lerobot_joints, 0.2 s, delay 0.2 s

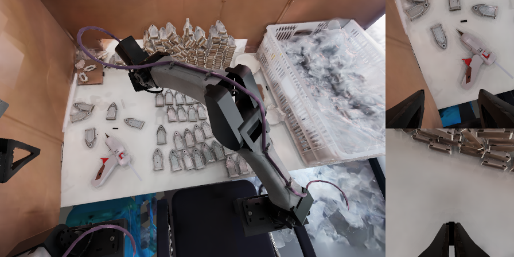R joints 39 148 125 -31 14 18, 514 92 59, 60 18 -78, 29 -96 1, 4. L joints 16 57 66 -77 12 28, 197 300 243, 40 -10 -91, -25 -97 0, 50. Camera 72 -1 548, 40 -12 -91, -15 -99 6
{"right_j1.pos": 39.5, "right_j2.pos": 147.6, "right_j3.pos": 125.0, "right_j4.pos": -30.9, "right_j5.pos": 14.4, "right_j6.pos": 18.0, "right_grip.pos": 5, "left_j1.pos": 15.6, "left_j2.pos": 56.5, "left_j3.pos": 65.6, "left_j4.pos": -77.4, "left_j5.pos": 11.9, "left_j6.pos": 27.7, "left_grip.pos": 56}

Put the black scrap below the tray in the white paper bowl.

{"right_j1.pos": 34.5, "right_j2.pos": 135.5, "right_j3.pos": 108.4, "right_j4.pos": -28.4, "right_j5.pos": 12.3, "right_j6.pos": 16.6, "right_grip.pos": 0, "left_j1.pos": 15.6, "left_j2.pos": 56.5, "left_j3.pos": 65.6, "left_j4.pos": -77.4, "left_j5.pos": 11.9, "left_j6.pos": 27.7, "left_grip.pos": 56}
